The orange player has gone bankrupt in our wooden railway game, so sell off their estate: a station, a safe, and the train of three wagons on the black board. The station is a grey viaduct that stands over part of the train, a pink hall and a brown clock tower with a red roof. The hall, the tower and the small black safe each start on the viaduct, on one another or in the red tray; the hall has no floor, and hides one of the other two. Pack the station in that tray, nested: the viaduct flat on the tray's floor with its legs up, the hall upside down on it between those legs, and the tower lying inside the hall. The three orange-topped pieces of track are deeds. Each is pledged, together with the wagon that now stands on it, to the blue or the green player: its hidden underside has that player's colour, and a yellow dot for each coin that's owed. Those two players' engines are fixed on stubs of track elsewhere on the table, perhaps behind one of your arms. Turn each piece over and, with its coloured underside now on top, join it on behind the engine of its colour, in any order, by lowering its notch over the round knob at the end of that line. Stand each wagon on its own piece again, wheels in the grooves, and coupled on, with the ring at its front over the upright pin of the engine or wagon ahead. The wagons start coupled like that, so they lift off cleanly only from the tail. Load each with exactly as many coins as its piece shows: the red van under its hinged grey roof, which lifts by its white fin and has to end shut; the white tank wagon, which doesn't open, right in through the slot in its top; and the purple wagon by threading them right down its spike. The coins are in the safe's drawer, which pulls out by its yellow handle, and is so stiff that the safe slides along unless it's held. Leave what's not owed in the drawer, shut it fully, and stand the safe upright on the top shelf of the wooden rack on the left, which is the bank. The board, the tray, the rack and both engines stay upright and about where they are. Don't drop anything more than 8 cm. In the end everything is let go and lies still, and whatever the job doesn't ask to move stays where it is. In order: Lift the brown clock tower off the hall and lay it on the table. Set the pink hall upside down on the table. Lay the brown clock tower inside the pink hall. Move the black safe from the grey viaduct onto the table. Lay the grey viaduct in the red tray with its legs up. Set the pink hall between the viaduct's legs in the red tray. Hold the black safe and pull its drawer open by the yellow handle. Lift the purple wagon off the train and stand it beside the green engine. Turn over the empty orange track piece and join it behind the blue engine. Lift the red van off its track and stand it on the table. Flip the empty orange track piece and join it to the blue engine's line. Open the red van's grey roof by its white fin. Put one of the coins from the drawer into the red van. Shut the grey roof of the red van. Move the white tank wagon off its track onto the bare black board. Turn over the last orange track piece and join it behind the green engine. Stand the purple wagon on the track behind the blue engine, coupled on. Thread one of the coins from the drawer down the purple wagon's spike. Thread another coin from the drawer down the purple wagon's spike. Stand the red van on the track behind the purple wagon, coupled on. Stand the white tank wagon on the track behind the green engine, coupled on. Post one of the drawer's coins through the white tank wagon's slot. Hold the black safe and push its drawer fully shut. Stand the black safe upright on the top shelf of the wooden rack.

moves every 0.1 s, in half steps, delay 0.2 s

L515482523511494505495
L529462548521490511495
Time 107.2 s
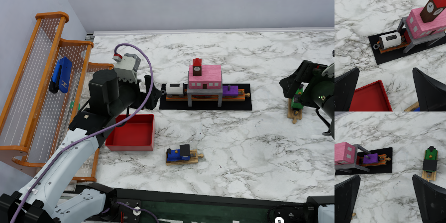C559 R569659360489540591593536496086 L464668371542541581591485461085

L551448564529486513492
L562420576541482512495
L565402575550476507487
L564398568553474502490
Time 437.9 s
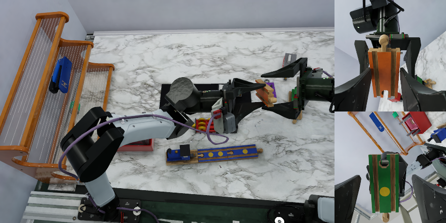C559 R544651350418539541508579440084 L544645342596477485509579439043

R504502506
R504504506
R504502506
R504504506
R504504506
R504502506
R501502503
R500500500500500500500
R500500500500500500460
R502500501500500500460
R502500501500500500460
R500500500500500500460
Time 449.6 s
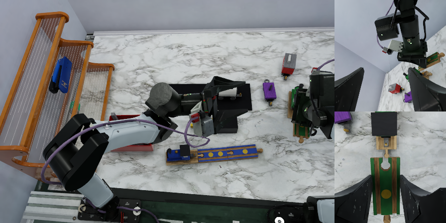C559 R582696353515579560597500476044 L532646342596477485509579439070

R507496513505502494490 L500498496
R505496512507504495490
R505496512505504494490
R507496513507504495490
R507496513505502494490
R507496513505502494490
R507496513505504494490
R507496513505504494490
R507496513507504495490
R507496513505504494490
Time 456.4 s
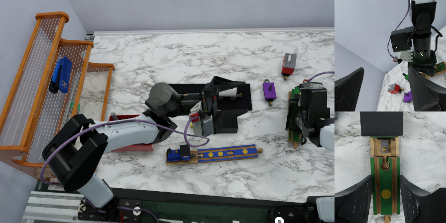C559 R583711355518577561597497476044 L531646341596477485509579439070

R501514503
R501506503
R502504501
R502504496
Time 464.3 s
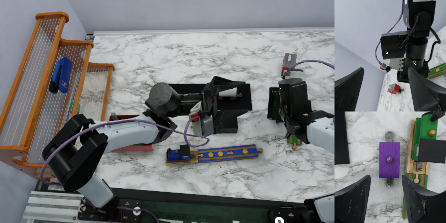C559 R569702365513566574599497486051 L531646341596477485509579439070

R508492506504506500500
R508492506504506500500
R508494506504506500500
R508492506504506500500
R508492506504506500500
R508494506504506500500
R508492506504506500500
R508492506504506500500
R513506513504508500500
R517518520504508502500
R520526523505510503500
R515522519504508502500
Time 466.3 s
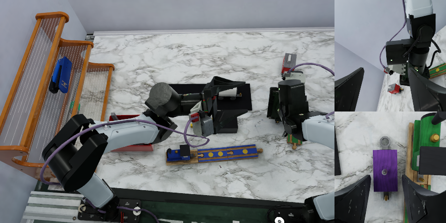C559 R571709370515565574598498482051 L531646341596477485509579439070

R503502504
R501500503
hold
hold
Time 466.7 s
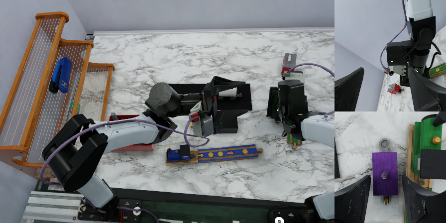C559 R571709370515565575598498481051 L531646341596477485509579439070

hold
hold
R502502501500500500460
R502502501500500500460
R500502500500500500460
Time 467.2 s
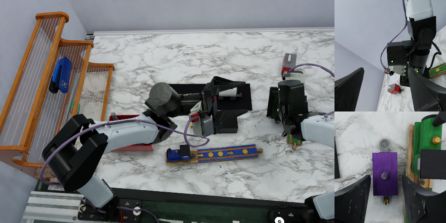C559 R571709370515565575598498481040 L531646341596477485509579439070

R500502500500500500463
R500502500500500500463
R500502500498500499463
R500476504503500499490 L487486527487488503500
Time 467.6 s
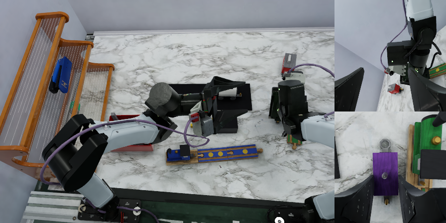C559 R571709370515565575598498481038 L531646341596477485509579439070

R498448508505500498490 L474472556477476506500
R500424504 L448474586453460514500
R501400503503502499490 L425476605436448521500
R473388504499478497490 L400486611421436523500
R441394502494454495490 L383504607411430525500
R405428484482424491490 L364530588405424524500
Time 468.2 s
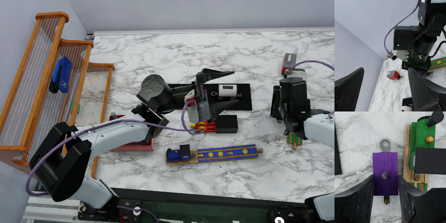C559 R571702370515565574598498482038 L522641352598483509518566427070

R380460467473402487490 L349548574401420524500
R371472453473390487490 L330562544402416522500
R370472446477384488490 L317566520405414519500
R371470440483380494490 L310572490411412518500
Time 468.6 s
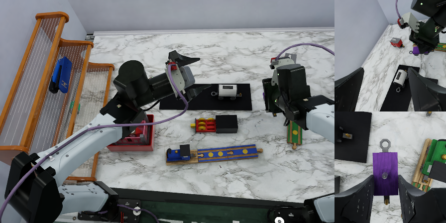C559 R558695368491572569598494520038 L502642364588504547543537417070

R370470433487378498490 L307574466416412516500
R371470422493378505490 L312576441421414514500
R371468417498376513490 L314576424426416514500
R371466408503376521490 L326572406433420513500
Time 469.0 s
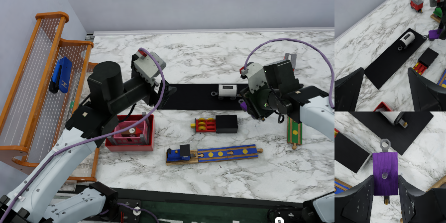C559 R541693359460578548573495568038 L475650361562531572573512432070

R374462403504378527490 L337566396440424512500
R385468400505386534490 L365556399452436512500
R395476398503394538490 L388546408459446511500
R426498429504426531490 L428530439471464508500
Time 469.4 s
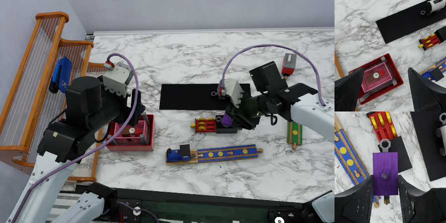C559 R525692347436574519527499596038 L451658348532554578592503461070

R451520460505454525490 L457516465480476504500
R471516477504474520490 L483508485488488501500
R480506486502484514490 L493506496494494499500
R483490494502490510490 L497500501496496498500
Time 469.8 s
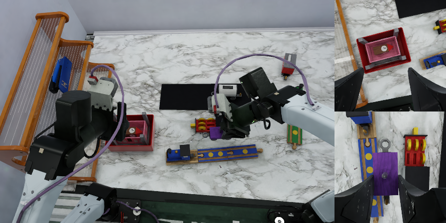C559 R518696340427568501500498600038 L443662341520563575596502473070

R487484500503494508490
R488484496501494507490
R489486495499494506490
R490486493499494506490
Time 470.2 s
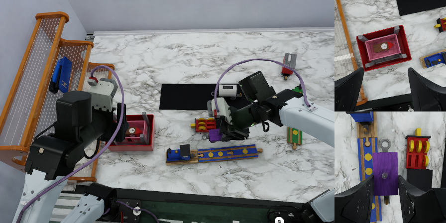C559 R518697341426567501499496600038 L443663340520564575596502473070

R490486493499494506490
R490486493499496506490
R490486493499496506490 L500494500
R490486493497496505490 L500494500
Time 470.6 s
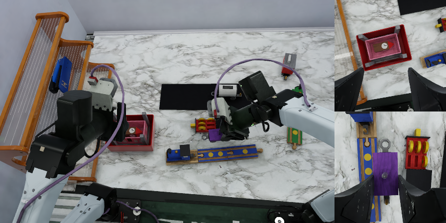C559 R518697341426567502498496600038 L442663341519565574597501474070

R491486491497496505490 L500494500
R491488491497496505490 L500496500
R491488491497496505490 L503496499
R489488490497494505490 L503496499
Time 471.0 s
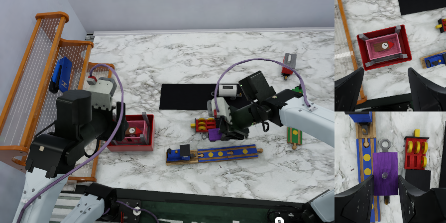C559 R518696341426567502498495600038 L442663341518565574597501475070

R491488491497496505490 L503496499
R492488489497496505490 L503498499
R492488489497496505490 L503498499
R481488466497496505490 L503498499
R473488446497496505490 L503498499
R472488444497496505490 L503498499
R470484449499498506490 L503498499
R471484468503502508490 L503498499
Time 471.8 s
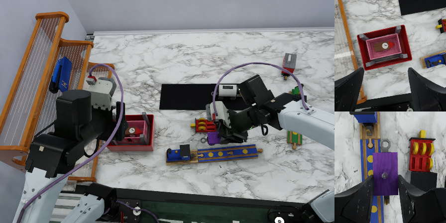C559 R516699335426567499496497600038 L442663341518565574597501475070

R472492470501504507490
R479490476499502506490
R481490488500502504490
R482490495502502505490
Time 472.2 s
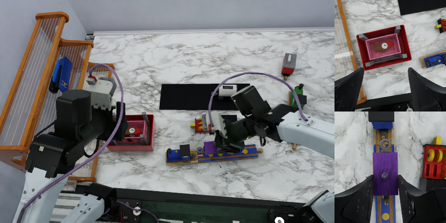C559 R513700330426567499496498600038 L442663341519565574597501475070

R482494495
R484500492
R484504492
R484506492496500503490
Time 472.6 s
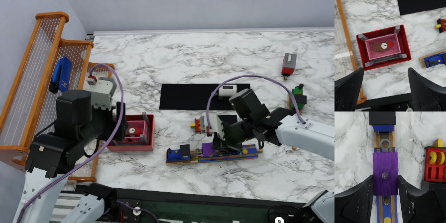C559 R511701331425566501497496600038 L442663341519565574597501474070

R487504491
R488500492
R492496494
R492494494498498504490
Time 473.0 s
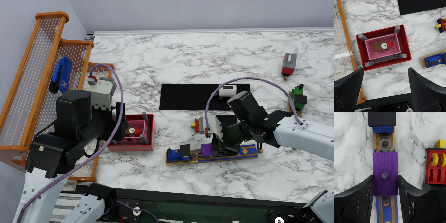C559 R511702331425566501498496600038 L442663341519565574597501474070

R492494494
R493494492
R495494493
R496496491
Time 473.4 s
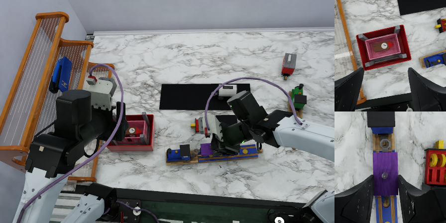C559 R510702331425566501498496600038 L442663341519565574597501474070

R494494490
R494496490
R493494492
R493494492
R493494492
R493494492
R495494493
R495494493
R495494493
R493498492
R494500490498498499490
R493500492
R495500493
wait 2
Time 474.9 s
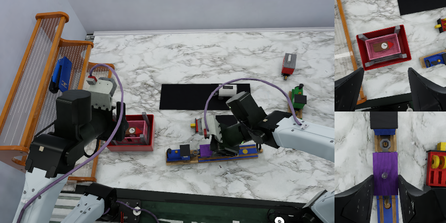C559 R510702330425566500497496600038 L442663341519565574597501474070

hold
R499508502500498500490
R499514502503496499490
R498520504
R498520504
R498514504
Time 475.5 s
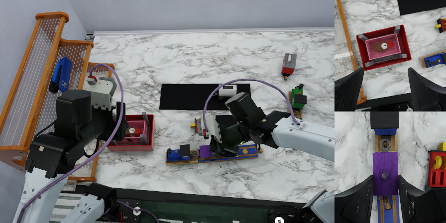C559 R509704330425567500497497600038 L442663341519565574597501474070

R499514502
R498514504
R499518502
R499514502
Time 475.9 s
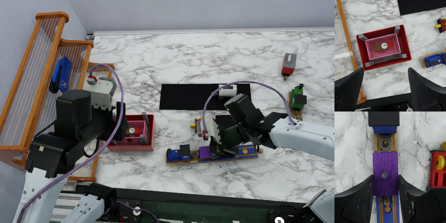C559 R509706330425566500497497600038 L442663341519565574597501474070

R501508503
R503508499
R504508497501500498490
R504508497
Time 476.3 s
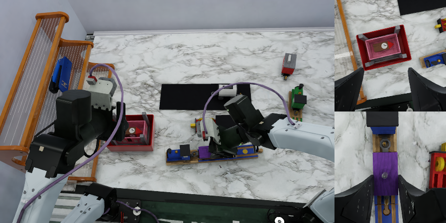C559 R509706330425566500497496600038 L442663341519565574597501474070

R504508497
R504508497
R505508498
R505508498
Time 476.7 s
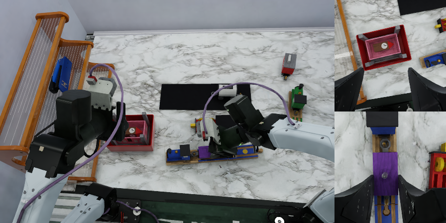C559 R509706331425566500497496600038 L442663341519565574597501474070

R506508496
R506508496
R506508496
R506508496
R506508496
R506508496
R506508496
R506508496
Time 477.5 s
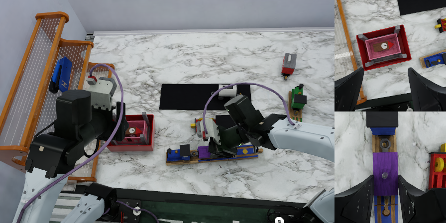C559 R508707331424565500496495600038 L442663341519565574597501474070

R503504499
R500500500500500500490
R500500500500500500519
R500500500500500500519
R500500500500500500518
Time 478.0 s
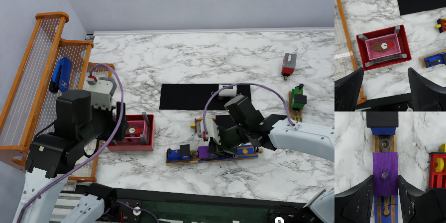C559 R508707331424565500496495600038 L442663341519565574597501474070

R499496502
R496494503
R496494503
R496494503
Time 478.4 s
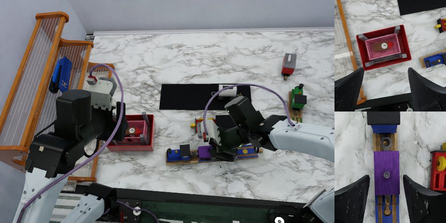C559 R509707330425566500497495600055 L442663341519565574597501474070

R495474506504498506500
R491454509506496510500
R504430509506496510500
R516406508506498510500
R527388522504500504493
R533386532504504497493
R521412542496504489484
R510438543489504486488
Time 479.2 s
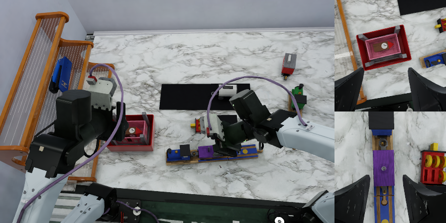C559 R511695334424564505498490600049 L442663341519565574597501474070

R503462551488504483480
R503482557488506480487
R506494559492506480478
R508496560495506484485
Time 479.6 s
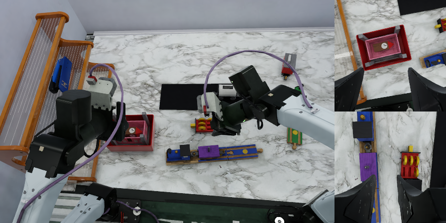C559 R510687343427568504499493600027 L442663341519565574597501474070

R502518577499508484489
R496540592499510484500
R488562568498508486500
R486570536496506489500
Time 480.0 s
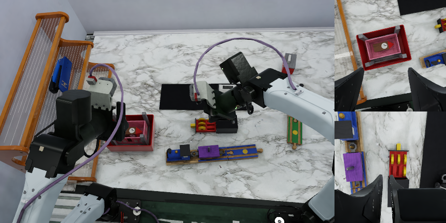C559 R509690353433574505501495600012 L442663341519565574597501474070

R491540513
R493512510
R496502504
R499502502499500502500
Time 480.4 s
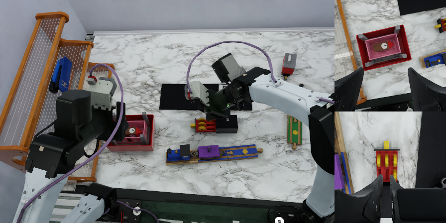C559 R508699358437577505503496600012 L442663341519565574597501474070

hold
hold
hold
hold
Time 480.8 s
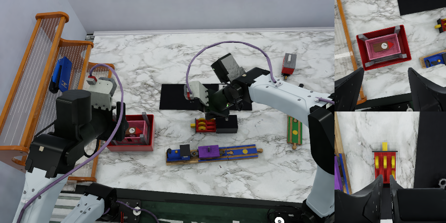C559 R508699358437577506503495600012 L442663341519565574597501474070

hold
hold
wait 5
R495508497
R492516498
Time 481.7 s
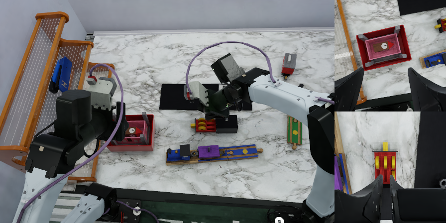C559 R507699358436577505503496600012 L442663341519565574597501474070

R491520500498502499500
R489520504
R487514504
R486512506
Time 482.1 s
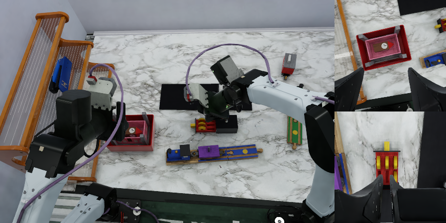C559 R508702357437578504503498600012 L442663341519565574597501474070

R485512504
R487508504
R487504503
R490500502
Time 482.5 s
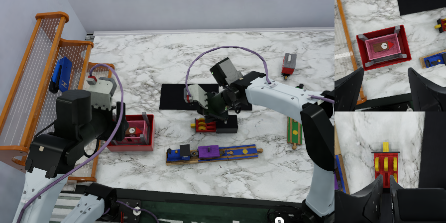C559 R507704358437578504504498600012 L442663341519565574597501474070

R490498502
R491498500
R490496502
R491496500
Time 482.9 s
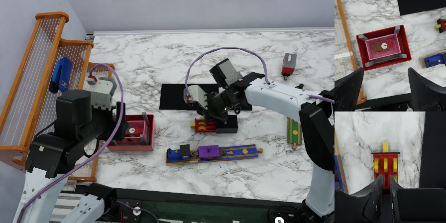C559 R507705358437577504504498600012 L442663341519565574597501474070

R491496500
R491498500
R491496500
R490496502
R490496502
R490496502
R490496502
R490496502
R491496500
R495496502
R498498504
R502498505
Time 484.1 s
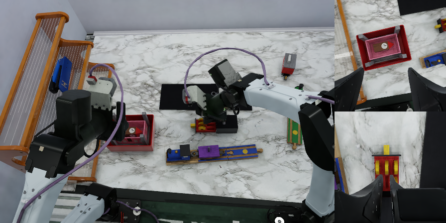C559 R506705357436577504503498600012 L442663341519564574597501474070

R502498505
R503498504
R503498504
R503498504
R503498504
R503498504
R503498504
R504500506
R505500507500502500500
R505500507
R505500507
R503500504
R501500503
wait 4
R499506502
R496512503
R496516503
R496522500
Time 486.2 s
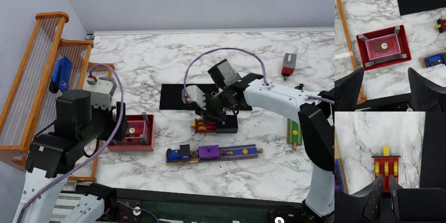C559 R505705358436577505504497600012 L442663341519564574597501474070

R496526500
R496520498
R496514498
R497508496
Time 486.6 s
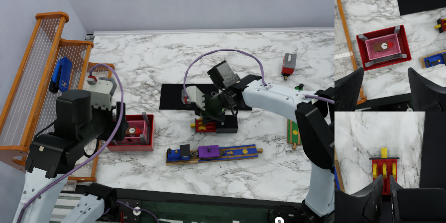C559 R505707359436577505505497600012 L442663341519564574597501474070

R497506496
R500506496
R500506496
R500506496
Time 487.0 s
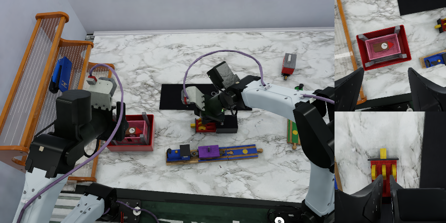C559 R505707359436576505505497600012 L442663341519564574597501474070

R500506496
R500504496
R500504496
R498504495
R498504495
R498504495
R499504497
R499502497
R499502497
R499502497
R499502497
R499502497
R499502497
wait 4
R501500498502500501488
R501500498502498501488
R501500498502498501494
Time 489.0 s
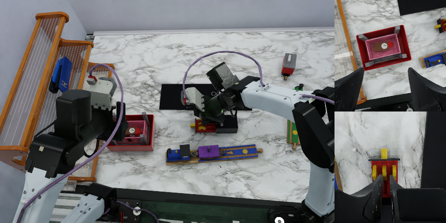C559 R504708358436577505505497600006 L442663341519564574597501474070

hold
hold
hold
R496474498502496505496
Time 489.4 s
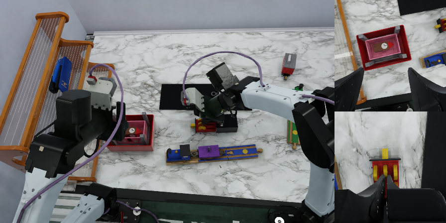C559 R504708358436577505504497600005 L442663341519564574597501474070

R494448499503494508496
R494424495501496507496
R495400493500498509496
R493374492497504510496
R490356493497510514496
R480370472482534527496
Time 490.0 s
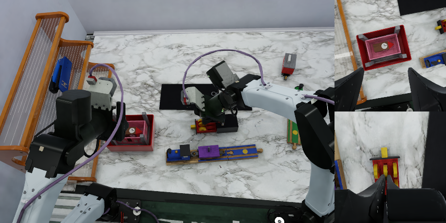C559 R505703357437577503504499600005 L442663341519564574597501474070

R471394452465552538496
R466414429448564550496
R461426422438568556496
R457426425433568562496
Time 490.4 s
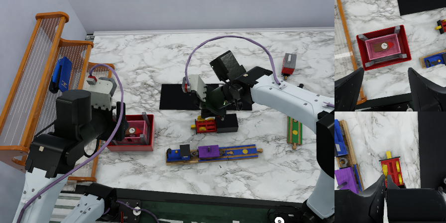C559 R504691352431571509522510597005 L442663341519564574597501474070

R455418428432566569496
R458416427428560571496
R464418426426554575496
R472422423424544576496
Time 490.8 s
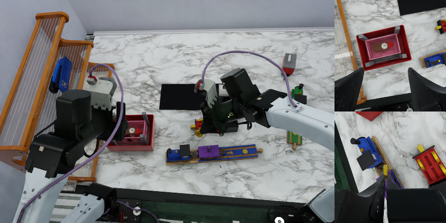C559 R502689338420559513547547575005 L442663341519564574597501474070

R479428418421538577496
R488436422426528572496
R493442429432520569496
R489464463456512552496
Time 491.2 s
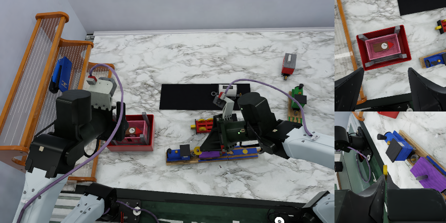C559 R502689323410541514543583536005 L442663341519564574597501474070

R487486491478508538496
R483478512497502528496
R485472512505500521496
R487460513510500516496
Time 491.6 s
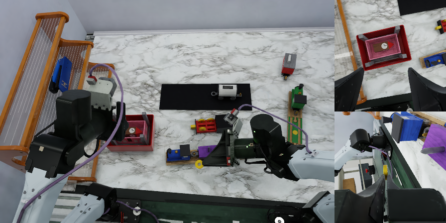C559 R502693318406530514532594513005 L442663341519564574597501474070

R489460512511500514496
R491468509508500511496
R491470509507500508496
R492474507507500508496
